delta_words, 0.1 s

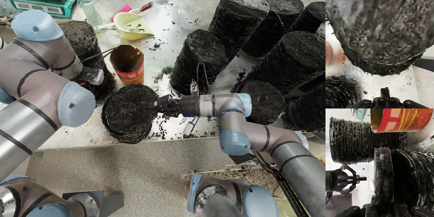R -16 527 260, -94 32 11, 32 95 -4, 26. L -248 530 291, 0 100 0, -14 0 -99, 0. Camera 749, 4 90 44, 100 -4 0

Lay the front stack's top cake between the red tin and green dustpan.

R right 1 up 14 away 1 tipaway 0 close 26 L right 0 open 1
